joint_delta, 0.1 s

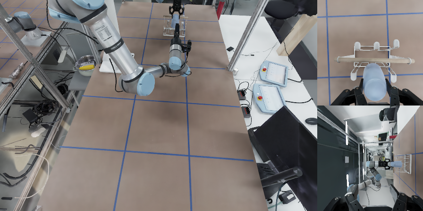R joints 41 -48 62 46 111 122, 481 -46 371, 2 98 18, 0 18 -98, 88. L joints -58 -100 -110 -88 -127 -129, 492 459 193, -1 1 -100, 100 -4 -1, 62. Camera 412 -1135 1005, -2 57 -82, 100 6 1

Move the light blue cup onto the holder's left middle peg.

L431467420661469579460
